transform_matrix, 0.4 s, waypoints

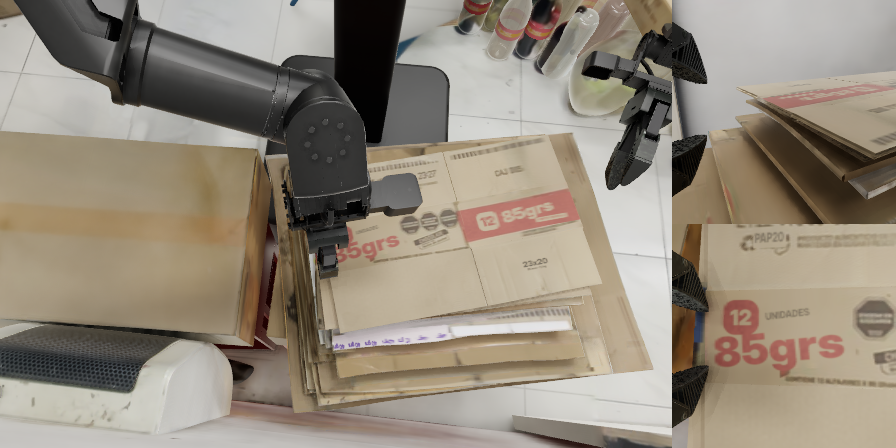R 386 -36 168, 1 -4 -100, 96 29 0, 50. L 220 458 171, 92 -29 -27, -26 8 -96, 47. Camera 605 10 944, -32 -3 -95, -10 99 0
right matrix: -0.293 0.956 0.013 0.386 0.955 0.293 -0.036 -0.036 -0.038 0.002 -0.999 0.168; gripper: 0.050
left matrix: -0.298 -0.258 0.919 0.220 -0.955 0.081 -0.287 0.458 -0.001 -0.963 -0.270 0.171; gripper: 0.047

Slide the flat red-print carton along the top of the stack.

right matrix: -0.293 0.956 0.011 0.374 0.956 0.293 -0.032 0.001 -0.034 0.001 -0.999 0.168
left matrix: -0.298 -0.259 0.919 0.220 -0.955 0.080 -0.287 0.458 0.001 -0.963 -0.271 0.171; gripper: 0.046
